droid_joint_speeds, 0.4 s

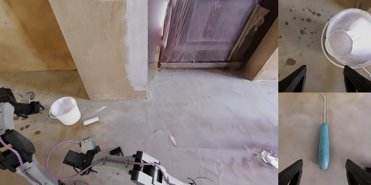R joints 77 137 118 -44 31 47, 208 219 94, 58 26 -77, 39 -92 -1, 62. L joints 38 115 115 -63 20 21, 417 558 229, 55 -2 -84, 17 -98 13, 54. Camera -74 -69 878, 69 1 -72, -1 -100 -2

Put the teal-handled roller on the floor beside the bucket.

[0.03, -0.09, -0.05, -0.06, 0.02, 0.01, 0.30, 0.00, 0.00, 0.00, 0.00, 0.00, 0.00, 0.40]
